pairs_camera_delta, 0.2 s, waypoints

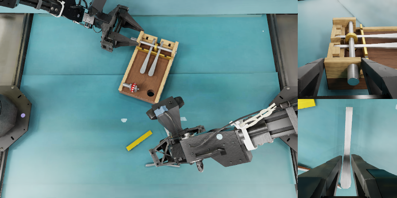R 72 133 637, -7 17 98, 90 -41 13, 7. L -35 -205 721, 94 35 4, -33 91 -27, 45. Camera 685, 0 -28 -96

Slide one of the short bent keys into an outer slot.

R: position x=-7 y=-42 z=-6 rotation rx=-1.0 ry=+1.7 rz=+7.5 grip=-7 | L: rotation rx=+0.0 ry=-0.1 rz=+0.0 grip=-45
